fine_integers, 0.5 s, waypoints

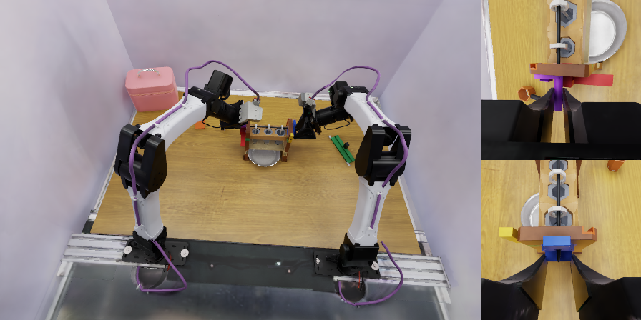R 429 -147 127, -1 87 -50, 100 2 0, 34. L 422 62 158, 28 -64 -72, -93 -1 -36, 11. Camera -171 36 843, 54 2 -84, 6 -100 2
42931,-14694,12724,-15657,-15963,-9100,3375,42179,6191,15819,18005,-20323,10547,1147

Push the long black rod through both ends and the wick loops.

42663,-14547,12748,-15614,-15990,-9006,0,42013,6319,15866,18174,-17836,6789,0
